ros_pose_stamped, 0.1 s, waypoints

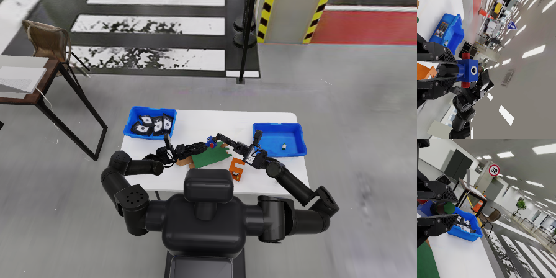R 470 -51 287, 57 81 -11, 40 -40 -82, 22. L 435 29 228, 17 -96 22, -90 -6 44, 25. Camera -150 -28 1323, 50 3 -86, 5 -100 -1
right_pose: {position: {x: 0.4699, y: -0.0514, z: 0.2874}, orientation: {x: -0.746, y: 0.008, z: -0.377, w: 0.549}}
right_gripper: {position: 0.0223}
left_pose: {position: {x: 0.4347, y: 0.0292, z: 0.2282}, orientation: {x: 0.559, y: -0.279, z: 0.468, w: 0.625}}
left_gripper: {position: 0.0249}

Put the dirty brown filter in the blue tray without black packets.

right_pose: {position: {x: 0.4710, y: -0.0559, z: 0.2894}, orientation: {x: -0.748, y: 0.005, z: -0.377, w: 0.546}}
right_gripper: {position: 0.0000}
left_pose: {position: {x: 0.4345, y: 0.0294, z: 0.2279}, orientation: {x: 0.558, y: -0.280, z: 0.468, w: 0.625}}
left_gripper: {position: 0.0000}
